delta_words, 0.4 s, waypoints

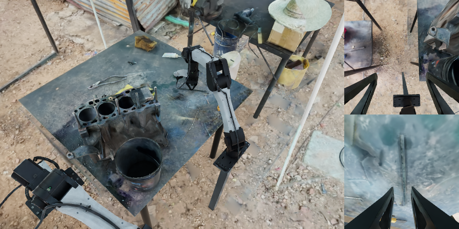R 115 1014 1028, 1 100 -2, 19 2 98, 36. L -355 743 285, -35 88 31, 66 0 75, 98. Camera 1052, 0 78 63, 100 0 0

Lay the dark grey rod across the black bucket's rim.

R down 28 away 5 ccw 2 close 1
